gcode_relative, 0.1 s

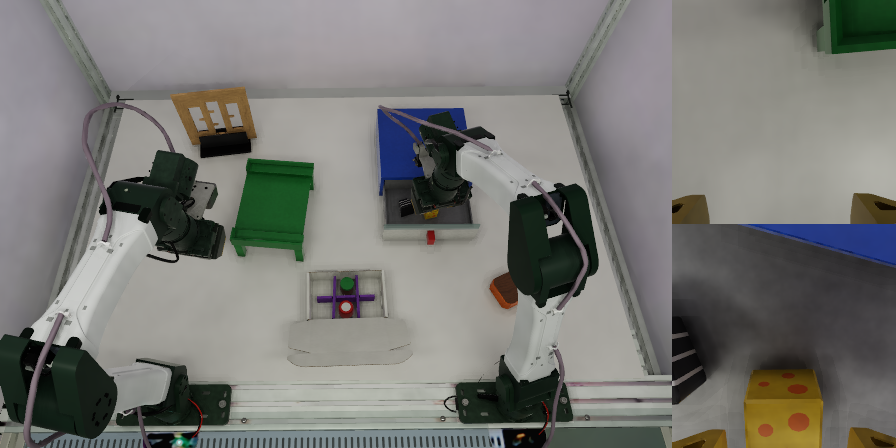R 385 -192 62, 16 4 -99, 24 -97 0, 38. L 250 256 153, 26 -5 -97, -17 -98 0, 47. Camera -168 6 954, 50 0 -87, -1 -100 -1

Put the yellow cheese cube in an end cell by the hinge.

T1 G91 G1 X0.0 Y0.0 Z0.0 A0.0 B0.0 C0.0 S37.0
T2 G91 G1 X0.0 Y0.0 Z0.0 A0.0 B0.0 C0.0 S47.7
